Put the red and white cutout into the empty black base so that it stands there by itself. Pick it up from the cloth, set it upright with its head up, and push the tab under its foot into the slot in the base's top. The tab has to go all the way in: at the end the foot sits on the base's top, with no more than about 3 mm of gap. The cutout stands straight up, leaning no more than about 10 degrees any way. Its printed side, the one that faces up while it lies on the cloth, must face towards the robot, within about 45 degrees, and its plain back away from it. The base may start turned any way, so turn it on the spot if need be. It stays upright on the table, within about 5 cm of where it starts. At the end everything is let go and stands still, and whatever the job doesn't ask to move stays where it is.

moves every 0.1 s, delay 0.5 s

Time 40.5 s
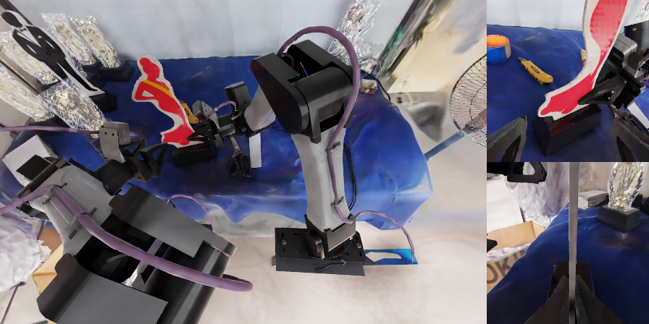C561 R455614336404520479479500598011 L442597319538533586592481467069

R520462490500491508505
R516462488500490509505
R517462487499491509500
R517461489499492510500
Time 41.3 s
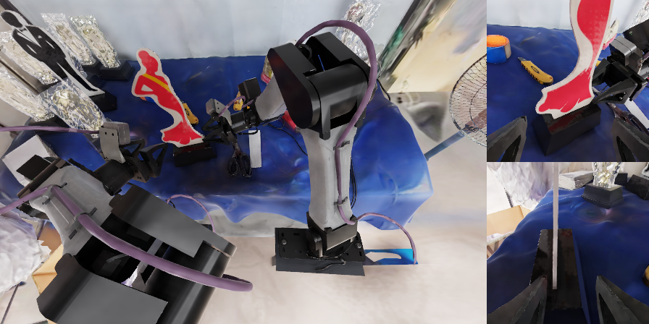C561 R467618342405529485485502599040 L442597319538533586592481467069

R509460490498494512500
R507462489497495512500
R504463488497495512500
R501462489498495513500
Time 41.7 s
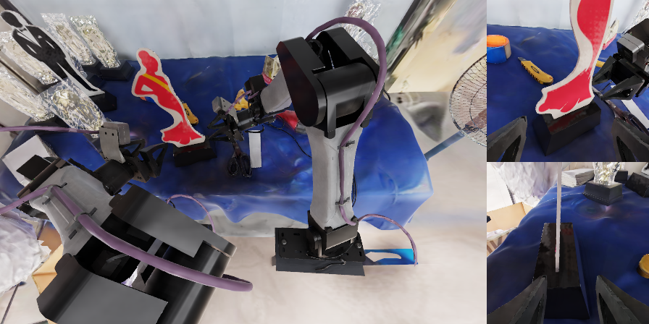C561 R471617342406530483483501599040 L442597319538533586592481467069

R500461491498495513500
R499461492499496513500
R499461493498496513500
R499465493498496512500
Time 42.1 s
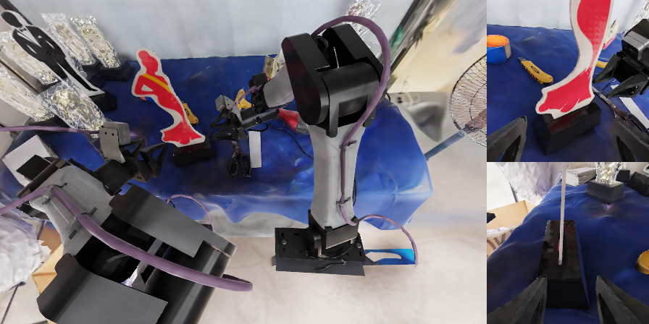C561 R473617342407531482482502598040 L442597319538533586592481467069

R500474492497496511500
R499483494497497509500
R499490495497498506500
R499494496498499504500
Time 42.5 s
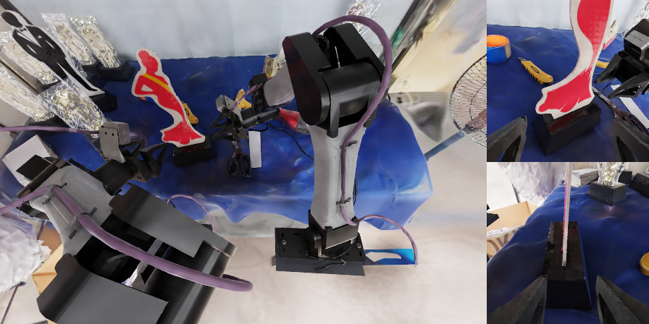C561 R473614341406529482481500598040 L442597319538533586592481467069

R500497497
R500499498
hold
R500502500
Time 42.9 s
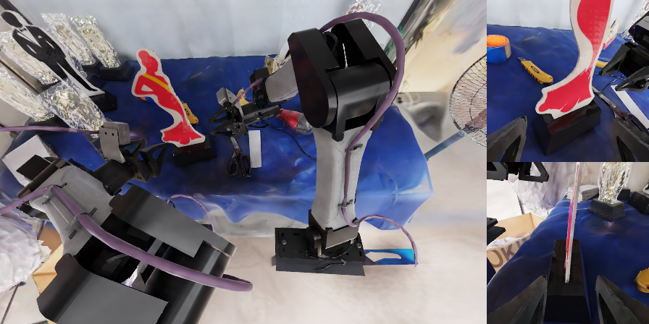C561 R473608340405522479479500598040 L442597319538533586592481467069

R500502500
R500502500
hold
hold
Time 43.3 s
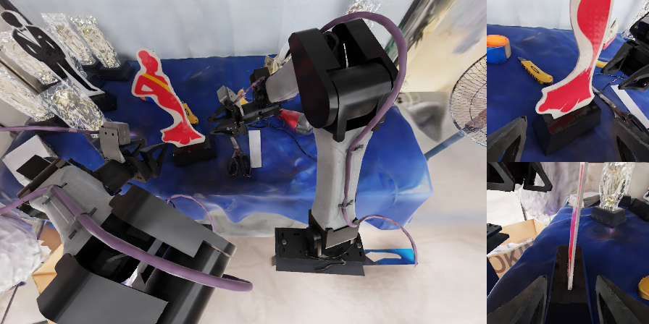C561 R473606340404519478478500598040 L442597319538533586592481467069

hold
hold
hold
hold
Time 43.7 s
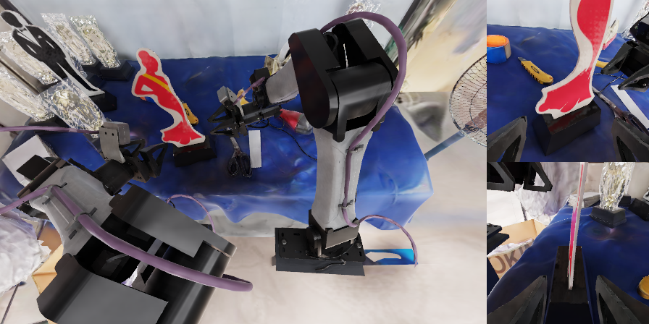C561 R473607340404519478478501598040 L442597319538533586592481467069

hold
hold
hold
hold
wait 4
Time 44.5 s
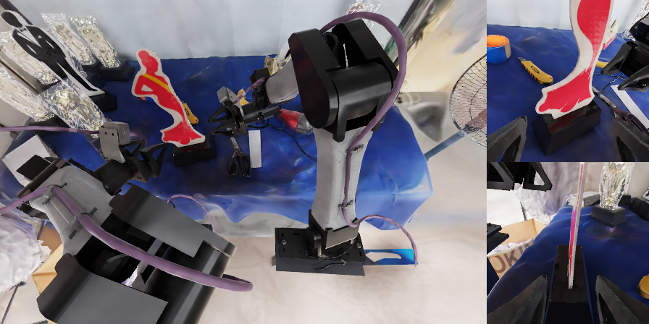C561 R473607340404519479478501598040 L442597319538533586592481467069

done
